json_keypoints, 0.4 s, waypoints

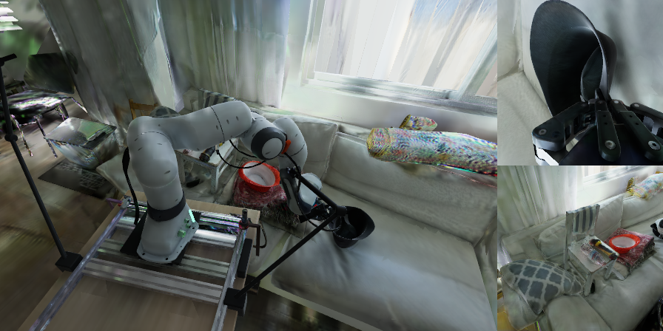R 342 -612 119, -3 -73 -69, -4 69 -73, 5. Camera -488 -376 1135, 74 16 -65, 21 -98 0
{"arm": {"points": [345.3, -525.1, 201.5, 342.0, -620.7, 128.0, 341.1, -603.8, 110.2]}}

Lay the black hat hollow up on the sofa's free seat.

{"arm": {"points": [348.7, -526.2, 197.8, 345.8, -620.3, 122.7, 345.3, -606.6, 108.2]}}
